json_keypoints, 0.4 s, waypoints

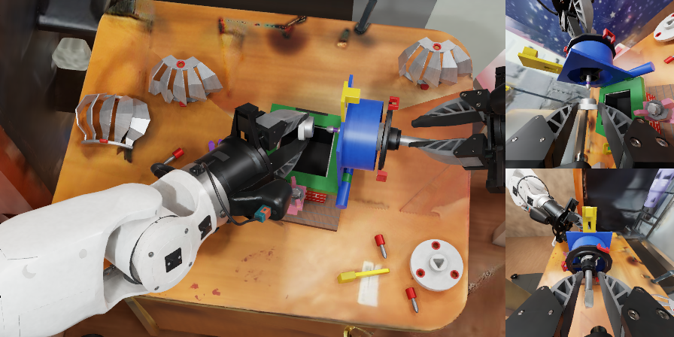R 442 -190 182, 19 83 -53, 98 -22 0, 27. L 469 -44 156, 62 -70 -37, -52 -1 -85, 32. Camera 95 19 924, 39 -1 -92, -2 -100 0
{"right": {"points": [419.9, -289.8, 245.7, 419.2, -185.2, 182.3, 465.2, -195.4, 182.4]}, "left": {"points": [394.9, 39.2, 200.6, 455.2, -44.4, 133.8, 482.4, -44.1, 178.5]}}

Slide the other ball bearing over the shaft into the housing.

{"right": {"points": [421.5, -277.3, 233.8, 425.2, -173.4, 170.5, 464.4, -182.5, 170.6]}, "left": {"points": [395.0, 39.3, 200.7, 457.9, -44.3, 138.2, 480.0, -44.0, 174.3]}}
